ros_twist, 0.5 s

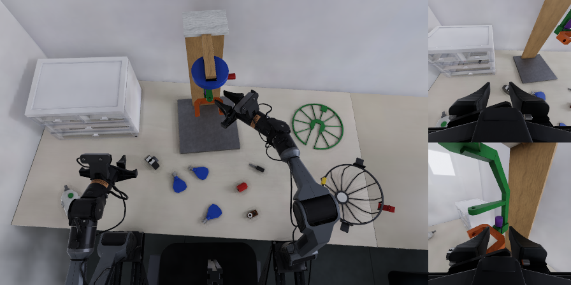R 463 -19 322, 59 80 -13, 80 -60 0, 38. L 241 304 285, 79 2 -61, 3 -100 0, 37. Camera -6 -3 1088, 37 0 -93, 6 -100 2

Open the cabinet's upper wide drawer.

right_twist: {linear: {x: 0.029, y: -0.053, z: 0.008}, angular: {x: 0.08, y: 0.17, z: -0.43}}
right_gripper: {position: 0.048}
left_twist: {linear: {x: 0.079, y: 0.118, z: -0.003}, angular: {x: 0.23, y: -0.14, z: 0.33}}
left_gripper: {position: 0.052}
